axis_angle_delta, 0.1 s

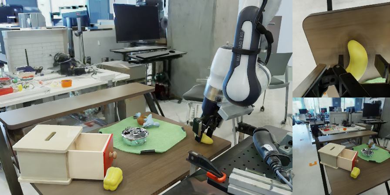R 496 -116 21, 23 -2 -97, 10 99 1, 56. Camera -2 617 448, 71 -64 -30, -67 -74 0

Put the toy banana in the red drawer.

position: 0.0 -0.1 -0.2; rotation: -0.91 -0.41 -0.01 0.6; gripper: 1.6
